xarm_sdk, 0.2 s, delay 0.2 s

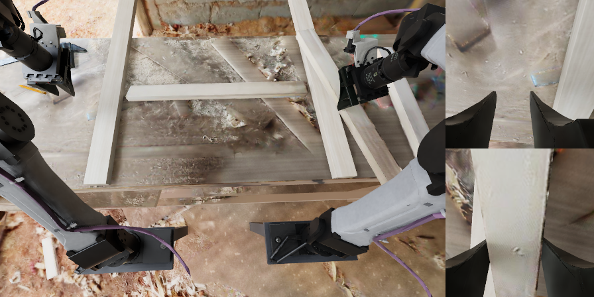R 357 -379 76, 28 8 -96, 27 -96 -1, 52. L 416 430 82, 20 9 -97, 0 -100 -9, 38. Camera 59 5 566, 33 -3 -94, -4 -100 2
right.set_servo_cartesian([356.9, -379.3, 75.7, -179.6, -16.9, 15.6])
right.set_gripper_position(512)
left.set_servo_cartesian([416.4, 430.0, 82.0, -174.6, -11.7, -1.1])
left.set_gripper_position(372)

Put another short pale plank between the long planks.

right.set_servo_cartesian([341.9, -323.0, 109.9, -182.9, -21.2, 28.3])
right.set_gripper_position(118)
left.set_gripper_position(376)
